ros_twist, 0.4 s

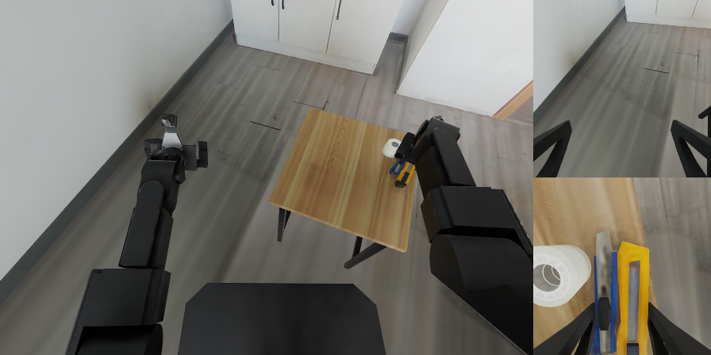R 607 -378 32, 18 -13 -98, -57 -82 1, 48. L 612 265 121, 86 8 -51, 2 -99 -12, 99. Base. Camera 216 26 628, 50 2 -87, 1 -100 -2

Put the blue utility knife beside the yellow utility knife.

right_twist: {linear: {x: -0.008, y: -0.002, z: -0.025}, angular: {x: 0.01, y: 0.02, z: 0.00}}
right_gripper: {position: 0.062}
left_twist: {linear: {x: 0.000, y: 0.000, z: 0.000}, angular: {x: 0.00, y: 0.00, z: 0.00}}
left_gripper: {position: 0.099}
cmd_vel: {linear: {x: 0.000, y: 0.000}, angular: {z: 0.000}}
